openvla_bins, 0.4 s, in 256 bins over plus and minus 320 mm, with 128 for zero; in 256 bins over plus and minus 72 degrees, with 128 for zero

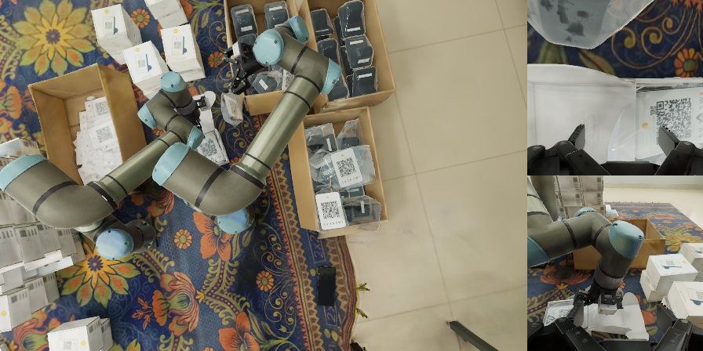R -145 -329 903, -79 22 58, -21 -97 8, 87. L -279 -202 1170, 10 36 93, 32 87 -37, 88. Camera 1240, 0 -7 -100

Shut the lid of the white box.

128 128 128 128 128 128 255 118 126 103 128 128 128 254
